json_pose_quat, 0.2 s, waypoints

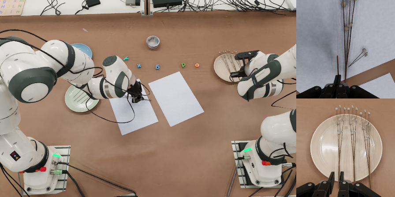R 418 -481 81, 41 5 -91, 14 -99 1, 15. L 311 48 46, -5 -34 -94, 99 -16 0, 1. Camera -238 22 1154, 44 -1 -90, -3 -100 -1
{"right": {"position": [0.418, -0.481, 0.081], "rotation": [0.012, -0.975, -0.070, -0.209], "gripper": 0.015}, "left": {"position": [0.311, 0.048, 0.046], "rotation": [0.114, 0.751, 0.636, -0.133], "gripper": 0.001}}

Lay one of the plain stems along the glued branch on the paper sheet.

{"right": {"rotation": [0.015, -0.976, -0.069, -0.206]}, "left": {"position": [0.312, 0.046, 0.024], "rotation": [0.109, 0.764, 0.621, -0.137], "gripper": 0.000}}
